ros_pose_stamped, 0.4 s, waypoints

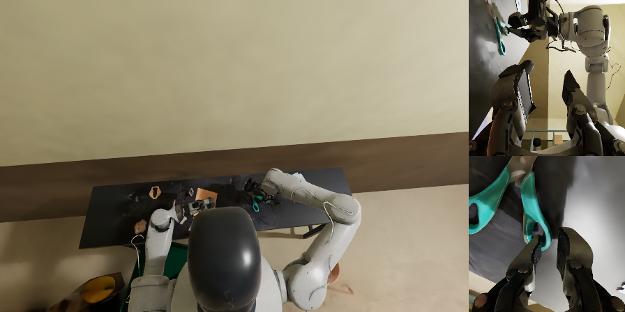R 402 -229 18, 0 1 -100, 84 -54 0, 17. L 367 59 135, 27 -96 -1, 2 0 100, 30. Camera 51 -32 1182, 47 -3 -88, -8 -100 -1
right_pose: {position: {x: 0.4017, y: -0.2291, z: 0.0180}, orientation: {x: -0.878, y: -0.479, z: -0.003, w: 0.004}}
right_gripper: {position: 0.0171}
left_pose: {position: {x: 0.3671, y: 0.0589, z: 0.1345}, orientation: {x: 0.702, y: 0.105, z: 0.091, w: 0.698}}
left_gripper: {position: 0.0297}

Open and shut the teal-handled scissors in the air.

right_pose: {position: {x: 0.4017, y: -0.2290, z: 0.0090}, orientation: {x: -0.878, y: -0.479, z: -0.002, w: 0.004}}
right_gripper: {position: 0.0180}
left_pose: {position: {x: 0.3673, y: 0.0591, z: 0.1346}, orientation: {x: 0.702, y: 0.105, z: 0.091, w: 0.698}}
left_gripper: {position: 0.0286}
